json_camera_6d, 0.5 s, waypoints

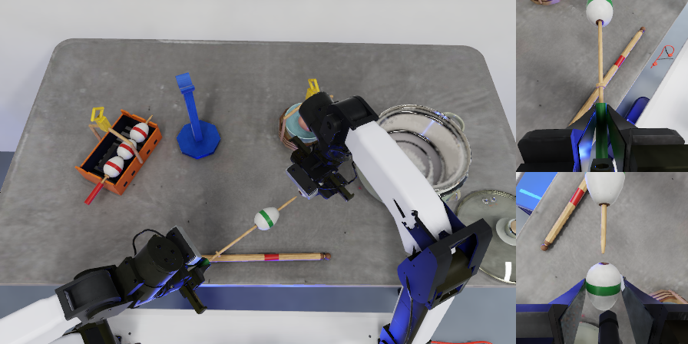R 113 28 774, -15 50 85, -61 -73 32, 41. L -109 183 712, 48 3 88, 60 72 -35, 13. Camera 852, 2 -45 -89
{"right": {"position": [0.113, 0.028, 0.774], "rotation": [-0.782, 0.470, -0.410, -0.605, -0.730, 0.318], "gripper": 0.041}, "left": {"position": [-0.109, 0.183, 0.712], "rotation": [0.639, -0.694, -0.331, 0.598, 0.719, -0.353], "gripper": 0.013}}

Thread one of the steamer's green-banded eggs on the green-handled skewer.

{"right": {"position": [0.110, 0.033, 0.772], "rotation": [-0.789, 0.465, -0.400, -0.597, -0.733, 0.325], "gripper": 0.035}, "left": {"position": [-0.109, 0.183, 0.712], "rotation": [0.640, -0.694, -0.330, 0.599, 0.719, -0.353], "gripper": 0.000}}
